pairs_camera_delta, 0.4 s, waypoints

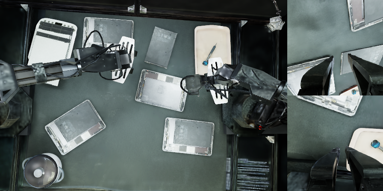R 238 -43 765, -9 6 99, -12 -99 5, 8. L -46 -131 777, 12 -18 97, 26 -94 -21, 23. Camera 840, 6 -7 -100

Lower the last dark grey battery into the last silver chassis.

R: position x=-21 y=-52 z=+1 rotation rx=-5.5 ry=+2.4 rz=+10.0 grip=+6 | L: position x=+32 y=+4 z=+3 rotation rx=-0.3 ry=-0.2 rz=+0.6 grip=-1
